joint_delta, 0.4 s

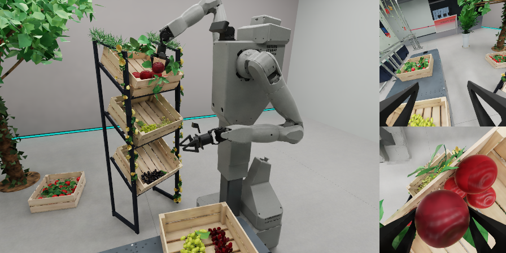R joints -5 -155 8 127 -67 -16 44, 428 -346 1308, 23 -5 -97, 97 -10 23, 83. L joints -34 10 -1 -129 -4 17 2, 434 231 969, 97 -7 -22, -12 -97 -20, 89. Camera 750 1244 1466, -31 -89 -34, -95 33 0

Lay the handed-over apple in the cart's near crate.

R475510409566456504526485 L475584483472390407500499
